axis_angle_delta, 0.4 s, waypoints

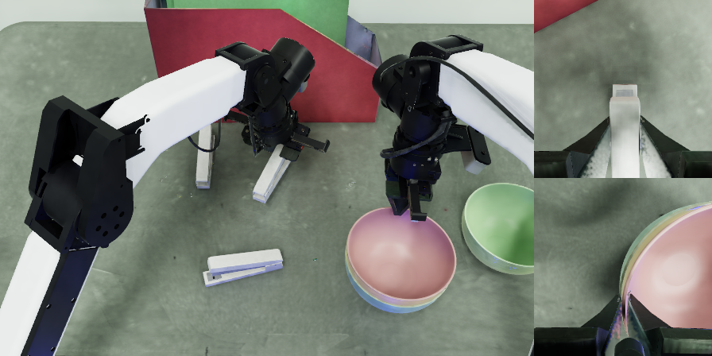R 310 -185 92, -11 1 -99, -99 10 11, 3. L 445 -18 59, 30 -16 -94, -43 -90 1, 20. Camera -111 -6 691, 62 1 -78, 2 -100 0

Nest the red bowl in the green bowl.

right position: 0.2 0.1 2.8; rotation: 0.37 -0.93 -0.07 0.4; gripper: 0.0
left position: 3.0 1.2 -1.7; rotation: 0.06 0.02 1.00 10.8; gripper: 0.0
